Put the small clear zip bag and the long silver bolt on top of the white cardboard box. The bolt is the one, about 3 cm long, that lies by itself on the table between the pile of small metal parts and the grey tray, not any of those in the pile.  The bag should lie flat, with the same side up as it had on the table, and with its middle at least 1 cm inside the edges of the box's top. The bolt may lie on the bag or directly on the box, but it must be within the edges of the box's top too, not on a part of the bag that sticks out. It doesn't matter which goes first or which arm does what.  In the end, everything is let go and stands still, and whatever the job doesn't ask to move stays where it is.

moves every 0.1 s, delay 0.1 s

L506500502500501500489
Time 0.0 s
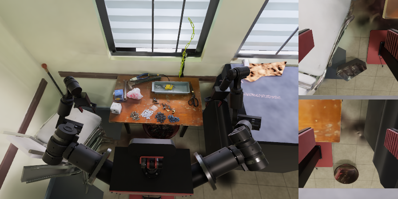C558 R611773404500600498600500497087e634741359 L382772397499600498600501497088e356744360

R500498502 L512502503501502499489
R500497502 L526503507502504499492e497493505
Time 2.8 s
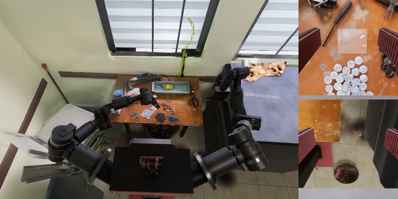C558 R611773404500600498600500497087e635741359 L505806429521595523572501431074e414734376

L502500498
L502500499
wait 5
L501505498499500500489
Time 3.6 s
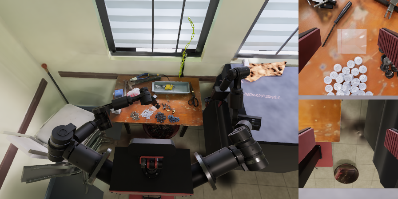C558 R611773404500600498600500497087e635741359 L505806428521595523572501431074e414734376

L502511497499500500489
L502514496500500500492
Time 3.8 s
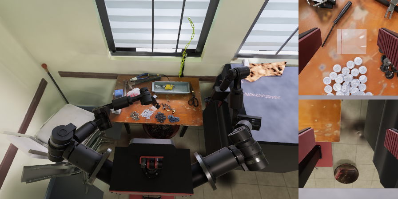C558 R611773404500600498600500497087e635741359 L505807428521595523572500431067e414734375

L502515496
L501513497e499499501
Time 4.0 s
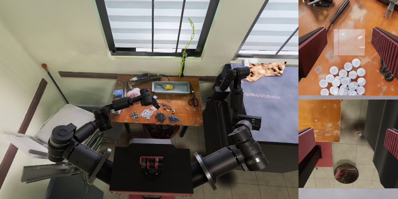C558 R611773404500600498600500497087e635741359 L506809428522595523572500431061e414735375

L501511499e499497503
L499507501
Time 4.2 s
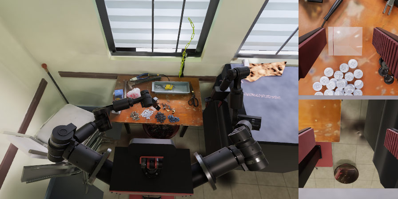C558 R611773404500600498600500497087e635741359 L507812427522595522572500431062e414735374

L499504500
hold
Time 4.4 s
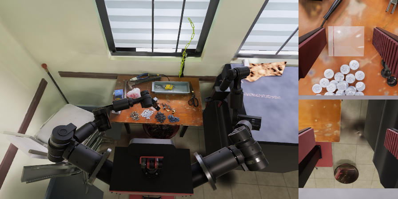C558 R611773404500600498600500497087e635741359 L507813427522595522572500431062e414735375

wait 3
L499502500
L497504500
L497504500499501501495
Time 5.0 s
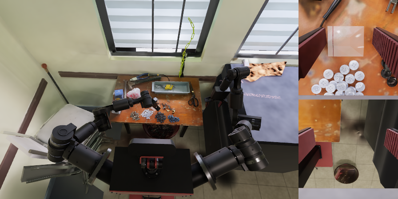C558 R611773404500600498600500497087e635741359 L506814427522595522572500431062e414735375

L498503500499501501495
L499501500500500500495
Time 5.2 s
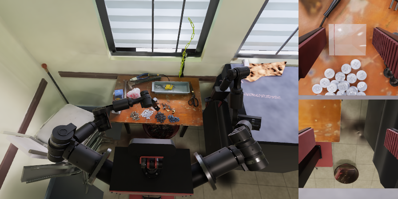C558 R611773404500600498600500497087e635741359 L506814427521595522572500431060e413735375

L499500500501500500493
L498502499500500500493
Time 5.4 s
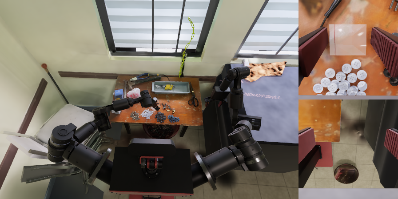C558 R611773404500600498600500497087e635741359 L506814427521595522572500431056e414735375

L498501499500500500493
L499501500500500500495
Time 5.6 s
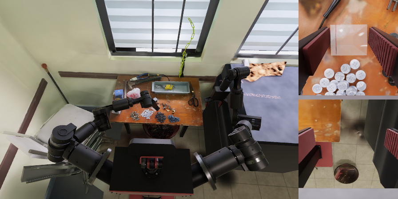C558 R611773404500600498600500497087e635741359 L506814427522595522572500430051e413735375

hold
hold
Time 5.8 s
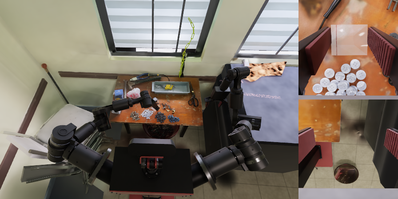C558 R611773404500600498600500497087e635741359 L506814427522595522572500430049e413735375

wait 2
L499499500
L499498500
L499494500e497493506
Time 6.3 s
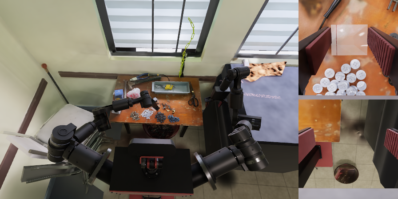C558 R611773404500600498600500497087e635741359 L506814427522595522572500430048e413735375

L500490500e497492507
L499486501
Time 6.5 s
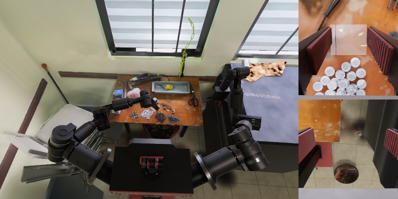C558 R611773404500600498600500497087e635741359 L506813426522595522572500430047e412734376

L499484501
L500485501
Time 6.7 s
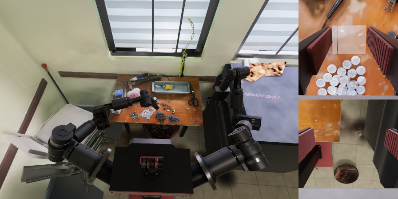C558 R611773404500600498600500497087e635741359 L505810426521595522572500430047e412733377

L500488500
L500494500
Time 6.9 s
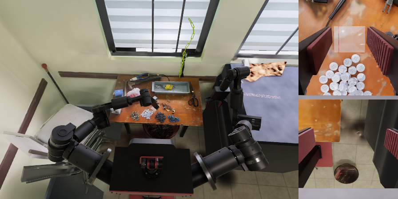C558 R611773404500600498600500497087e635741359 L505808426521595522571501430047e412732377

L500498500
hold
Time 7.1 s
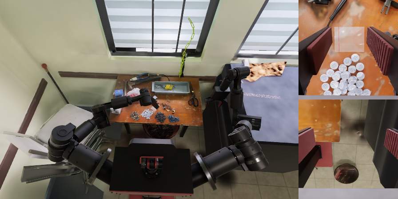C558 R611773404500600498600500497087e635741359 L505807426521595522571501430047e412732378

hold
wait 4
L501505501500500500517
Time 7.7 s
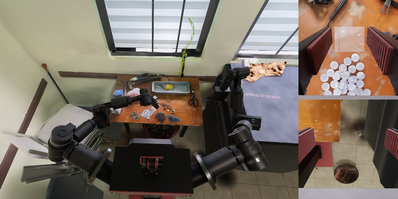C558 R611773404500600498600500497087e635741359 L505807426521595522571501430047e412732378

L501510501500499500517
L500513501500499500513
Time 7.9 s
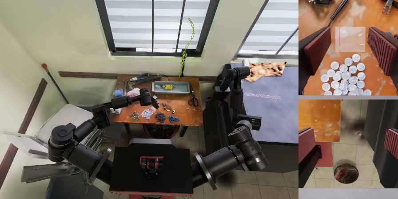C558 R611773404500600498600500497087e635741359 L505807427521595522572500431055e412732378

L501514500
L500513500
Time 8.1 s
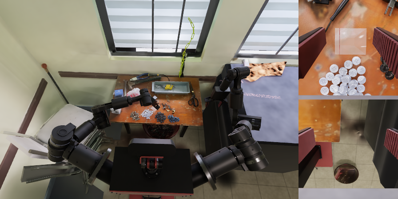C558 R611773404500600498600500497087e635741359 L505809427521595522573500431063e412732377

L500510499
L500507500
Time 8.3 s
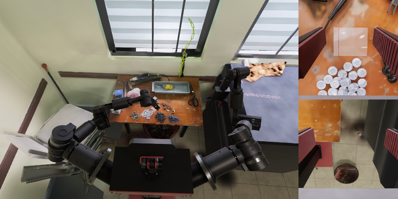C558 R611773404500600498600500497087e635741359 L505812427521595522573500431063e412733377

L500504500
hold
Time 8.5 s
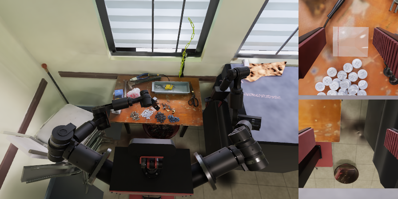C558 R611773404500600498600500497087e635741359 L505813427521595522573500431063e412734376

hold
hold
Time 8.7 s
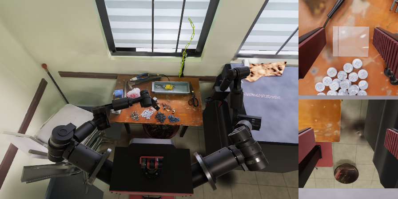C558 R611773404500600498600500497087e635741359 L505813427521595522573500431063e412734376

hold
L500502500500500500495
L500503500500500500495
L500502500500500500493
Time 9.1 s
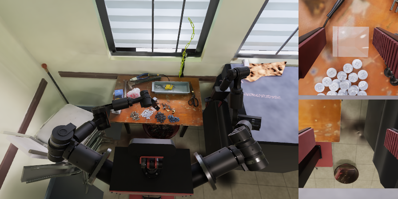C558 R611773404500600498600500497087e635741359 L505814427521595522573500431060e412734376

L500501500500500500493
L500501500500500500493
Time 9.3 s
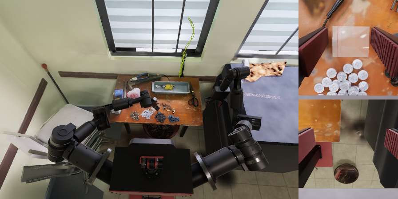C558 R611773404500600498600500497087e635741359 L505814427521595522573500431055e413734376

L500500500500500500493
L500500500500500500493
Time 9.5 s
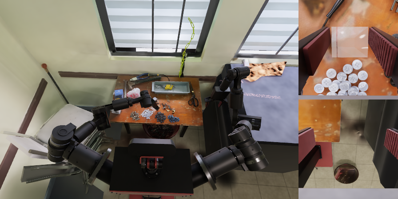C558 R611773404500600498600500497087e635741359 L506814427521595522573500431051e413734376

L500500500500500500493
hold
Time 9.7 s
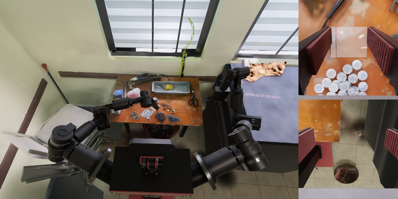C558 R611773404500600498600500497087e635741359 L506814427521595522573500431047e413734376

L498503499
hold
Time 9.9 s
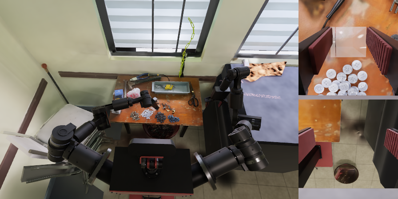C558 R611773404500600498600500497087e635741359 L506814427521595522573500431045e413734376

hold
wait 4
L500500499500500500516
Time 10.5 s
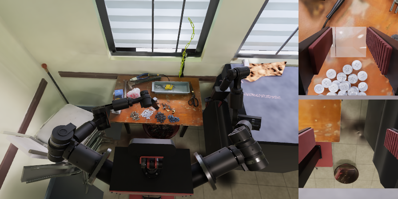C558 R611773404500600498600500497087e635741359 L506814427521595523573500431045e413734376

L500500499500500500516
L500500499500500500513
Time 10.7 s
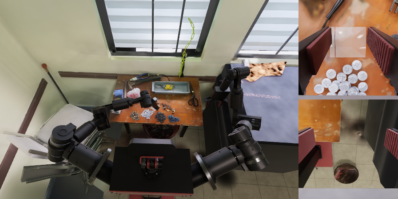C558 R611773404500600498600500497087e635741359 L506814427521595523572500431053e412734376

hold
hold
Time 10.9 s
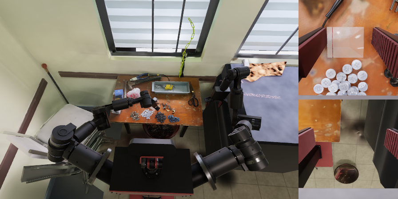C558 R611773404500600498600500497087e635741359 L506814427521595522572500431060e412734376

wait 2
L500502501
L500505500
L500504500
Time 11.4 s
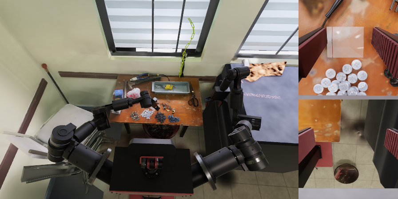C558 R611773404500600498600500497087e635741359 L506814427521595522572500431060e412734376

L500502500
L500502500500500500495
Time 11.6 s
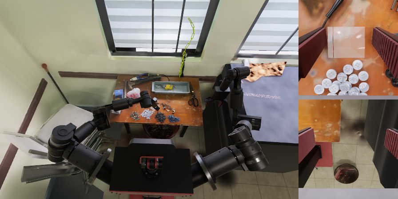C558 R611773404500600498600500497087e635741359 L506814427521595523572500431061e412734376

L500502500500500500495
L500502500500500500495
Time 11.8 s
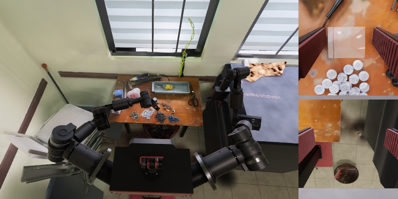C558 R611773404500600498600500497087e635741359 L506814427521595523572500430059e412734376

L497504498499499500493
L498500499500499500493
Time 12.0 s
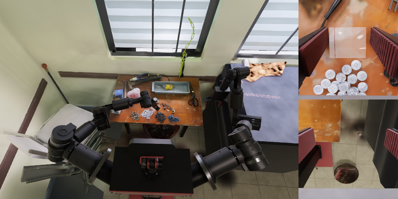C558 R611773404500600498600500497087e635741359 L506814427522595522571500430055e412734376

L495503497499499500495
L498501498500500500494
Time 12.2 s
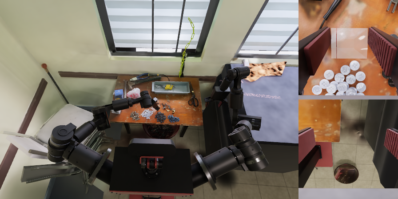C558 R611773404500600498600500497087e635741359 L507814427522595523572500430050e412734376

L498501500500500500495
hold
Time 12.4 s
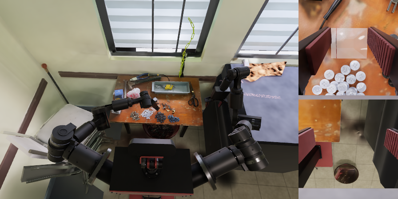C558 R611773404500600498600500497087e635741359 L506814427523595523572500430048e412734376

hold
hold
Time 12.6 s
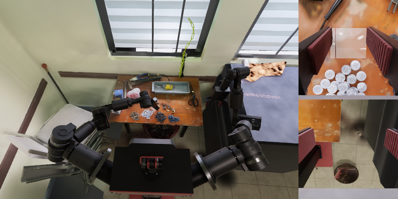C558 R611773404500600498600500497087e635741359 L506814427523595523572500430046e412734376

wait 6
L500501499
L499499499
L499497500
L499494500
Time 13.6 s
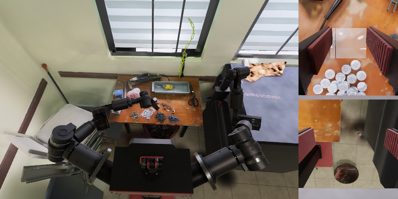C558 R611773404500600498600500497087e635741359 L506814427522595523572500430046e412734376

L500491500
L500486500
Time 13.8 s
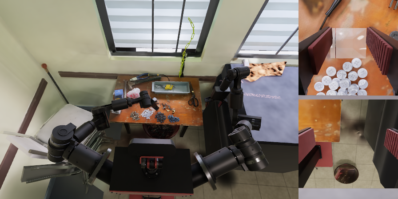C558 R611773404500600498600500497087e635741359 L505813427522595522572500430046e412734376

L501483500
L500485501
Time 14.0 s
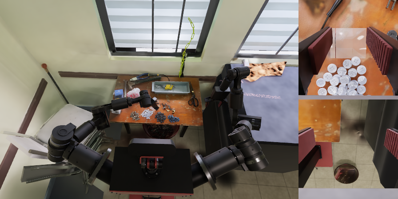C558 R611773404500600498600500497087e635741359 L505811426521595522572500430046e412733377

L500488500
L500494500
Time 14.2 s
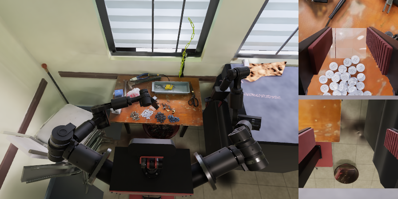C558 R611773404500600498600500497087e635741359 L505808426521595522572500430046e412732377

Le500495503
Le500496503
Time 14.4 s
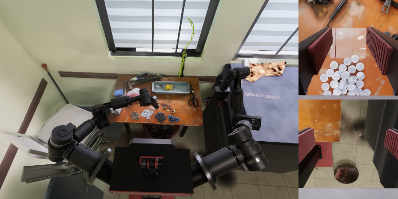C558 R611773404500600498600500497087e635741359 L505807426521595522572500430046e411732378

hold
hold
